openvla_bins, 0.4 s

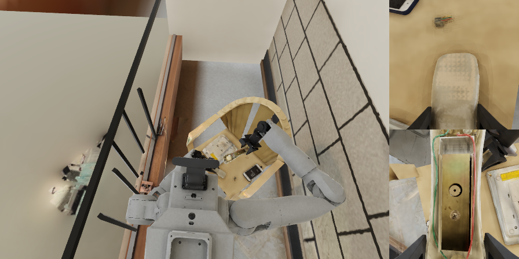R 315 129 1270, -38 70 60, -43 -71 55, 50. L 160 300 1498, 72 59 37, -52 81 -28, 40. Camera 1523, 0 -52 -86

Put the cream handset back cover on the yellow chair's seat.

128 128 128 128 128 128 107 129 138 135 127 128 131 151
